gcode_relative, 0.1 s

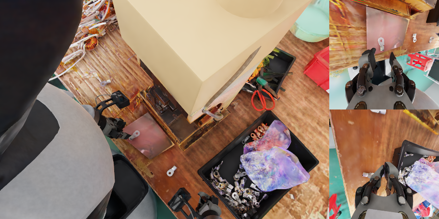R 240 -282 54, 33 39 -86, 91 13 40, 1. L 180 66 72, 37 -39 -84, 0 -90 43, 34. Camera 145 -192 954, 22 24 -95, 75 -67 0

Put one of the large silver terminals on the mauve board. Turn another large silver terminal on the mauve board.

T1 G91 G1 X0.0 Y0.0 Z0.0 A0.0 B0.0 C0.0 S0.0
T2 G91 G1 X0.0 Y0.0 Z0.0 A0.2 B-0.2 C0.2 S40.0
